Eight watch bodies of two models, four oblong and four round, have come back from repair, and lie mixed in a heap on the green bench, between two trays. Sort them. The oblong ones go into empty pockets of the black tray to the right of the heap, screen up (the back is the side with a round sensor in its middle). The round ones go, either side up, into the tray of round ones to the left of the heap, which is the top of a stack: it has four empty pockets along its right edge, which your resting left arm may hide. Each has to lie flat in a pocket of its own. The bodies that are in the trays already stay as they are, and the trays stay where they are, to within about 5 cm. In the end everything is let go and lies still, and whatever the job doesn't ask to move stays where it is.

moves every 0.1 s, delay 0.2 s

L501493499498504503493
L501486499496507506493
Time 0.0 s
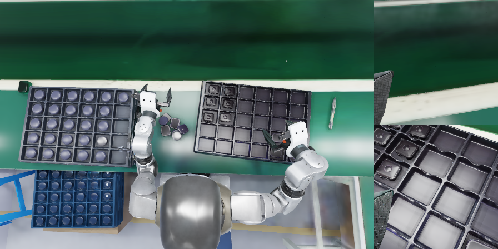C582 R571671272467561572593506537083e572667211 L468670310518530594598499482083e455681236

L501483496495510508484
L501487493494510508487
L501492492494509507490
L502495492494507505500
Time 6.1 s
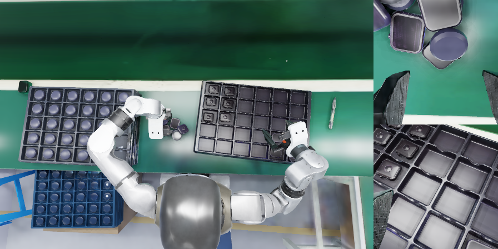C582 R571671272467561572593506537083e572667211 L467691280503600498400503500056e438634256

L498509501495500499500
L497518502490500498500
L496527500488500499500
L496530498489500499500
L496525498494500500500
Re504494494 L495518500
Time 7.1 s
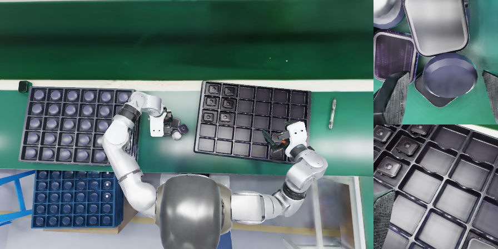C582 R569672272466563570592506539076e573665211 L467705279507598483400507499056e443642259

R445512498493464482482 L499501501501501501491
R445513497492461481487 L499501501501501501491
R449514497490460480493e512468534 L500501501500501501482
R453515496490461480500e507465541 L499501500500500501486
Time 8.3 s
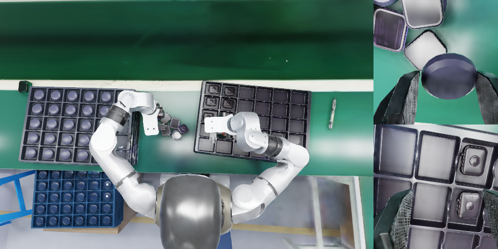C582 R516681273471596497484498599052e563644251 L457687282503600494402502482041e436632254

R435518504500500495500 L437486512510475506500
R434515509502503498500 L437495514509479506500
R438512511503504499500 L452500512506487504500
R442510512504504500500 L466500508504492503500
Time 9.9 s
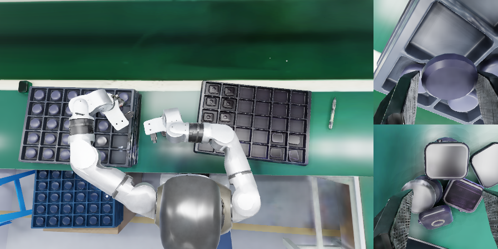C582 R475692274480598492476503597052e520647260 L428680288493599510415499447041e429628246

hold
hold
hold
R495514499501500500509
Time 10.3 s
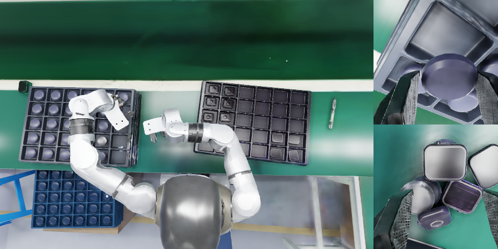C582 R474692274480598492476503597052e519648260 L428680288493599510415499447041e429628246

R489529499502500500509
R490535499501501500505
R495532502
R498522503
R499514501
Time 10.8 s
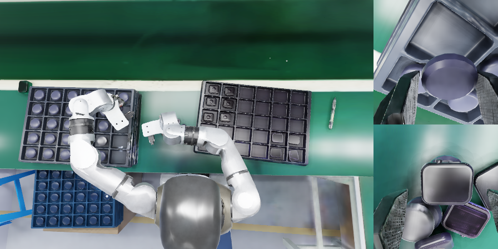C582 R471701274479597493477502597060e517652257 L428680288493599510415499447041e429628246

R500508500
R501505499
R501504498500499499492
R501503498500499499492
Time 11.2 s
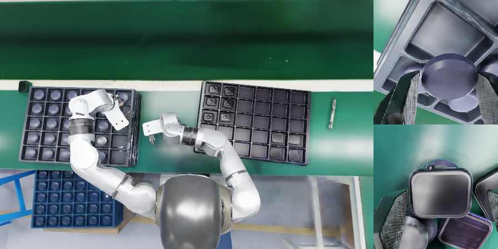C582 R470704274479598494478501597060e516654256 L428680288493599510415499447041e429628246

R501503498500499499482
R501503498500499499486
R501499498500500500492
R501495499500500500493
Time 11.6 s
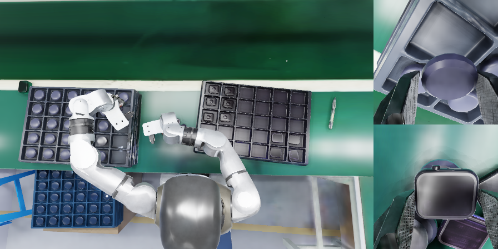C582 R470704274479598494477501597047e516654256 L428680288493599510415499447041e429628246

R506482496499496500493
R512471497499493500490
R528474491499485500490 L501510497500499502500
R539484482498477500490 L502520494500498504500
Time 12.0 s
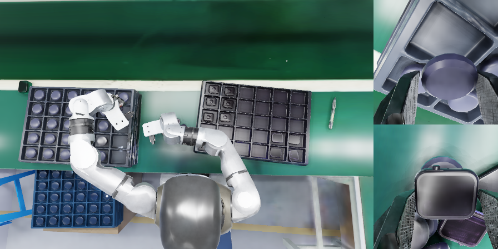C582 R472700275479598495474499597046e521652258 L428680288493599510415499447041e428628245

R553493476497467500490 L502523495500499504500
R557497471497460501490 L501520499
R556499473497458501490 L499514501
R548498473497458502490 L499510500
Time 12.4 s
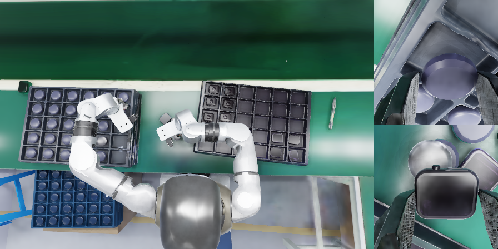C582 R491696271483598488447501585046e538648261 L429687286490599509416496446041e427630244

R545498477497461501490 L499505500
R545498481498464501490 L499503499
R545499482498466501490e534482483 L499502499500500501514
R546499483499468502490e532481481
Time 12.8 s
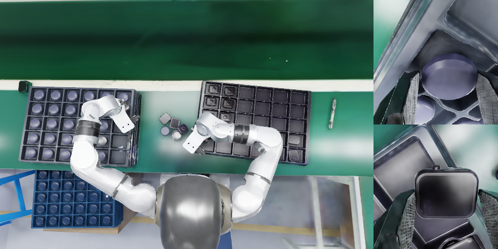C582 R506696264489597479418503557046e555646257 L429689287489599510416496446041e427631244

R547499482498471502490 L500497499500500500496
R546499481498473502490 L503492499500500499491
R535500486498481501490 L509483496499492496500
R524500490499488501490 L513475493499484494505
